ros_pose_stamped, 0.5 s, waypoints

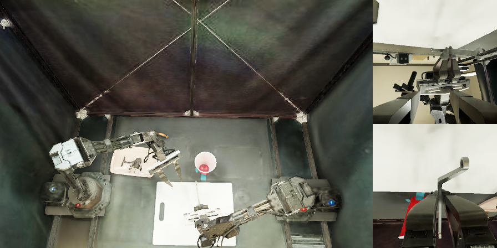R -55 -41 82, 48 10 -87, -18 98 1, 5. L 33 63 169, -72 -49 -49, 52 -85 10, 37. Camera -219 12 1239, 44 1 -90, 2 -100 0
right_pose: {position: {x: -0.0555, y: -0.0414, z: 0.0820}, orientation: {x: -0.084, y: 0.964, z: 0.028, w: 0.251}}
right_gripper: {position: 0.0049}
left_pose: {position: {x: 0.0326, y: 0.0626, z: 0.1686}, orientation: {x: 0.839, y: 0.209, z: -0.470, w: 0.177}}
left_gripper: {position: 0.0374}

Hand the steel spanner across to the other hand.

right_pose: {position: {x: -0.0740, y: -0.0086, z: 0.1045}, orientation: {x: -0.264, y: 0.903, z: 0.026, w: 0.338}}
right_gripper: {position: 0.0000}
left_pose: {position: {x: 0.0266, y: 0.0585, z: 0.1644}, orientation: {x: 0.840, y: 0.206, z: -0.471, w: 0.176}}
left_gripper: {position: 0.0387}
